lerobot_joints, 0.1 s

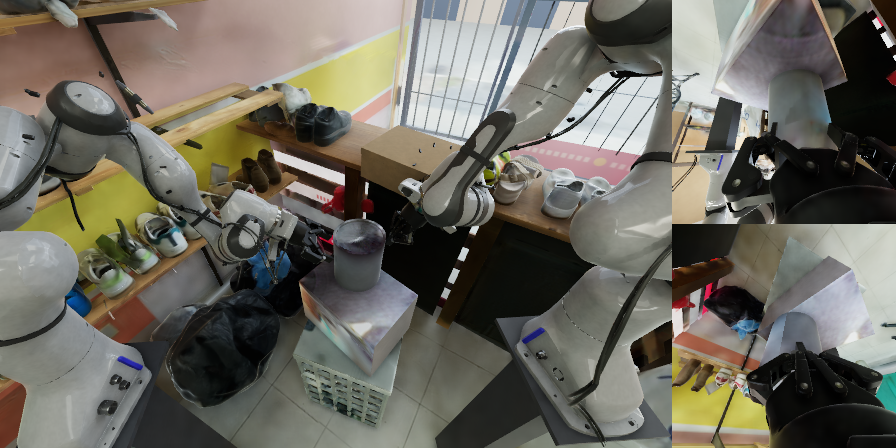R joints -17 40 40 -151 -5 195 -76, 372 -189 -38, 7 45 -89, -100 -3 -10, 0. L joints 12 71 -44 -129 27 200 60, 369 -3 -53, 1 -77 -64, 100 1 1, 88. Camera -235 0 624, 73 -3 -69, -6 -100 -2
{"right_j1.pos": -17.4, "right_j2.pos": 39.6, "right_j3.pos": 39.5, "right_j4.pos": -151.2, "right_j5.pos": -5.1, "right_j6.pos": 194.7, "right_j7.pos": -76.1, "right_grip.pos": 0, "left_j1.pos": 12.5, "left_j2.pos": 71.3, "left_j3.pos": -44.3, "left_j4.pos": -129.0, "left_j5.pos": 26.7, "left_j6.pos": 200.3, "left_j7.pos": 60.1, "left_grip.pos": 99}

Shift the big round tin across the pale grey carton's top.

{"right_j1.pos": -17.2, "right_j2.pos": 39.4, "right_j3.pos": 39.4, "right_j4.pos": -151.0, "right_j5.pos": -4.9, "right_j6.pos": 194.3, "right_j7.pos": -75.9, "right_grip.pos": 0, "left_j1.pos": 12.0, "left_j2.pos": 71.1, "left_j3.pos": -44.2, "left_j4.pos": -128.6, "left_j5.pos": 26.2, "left_j6.pos": 200.1, "left_j7.pos": 59.8, "left_grip.pos": 100}
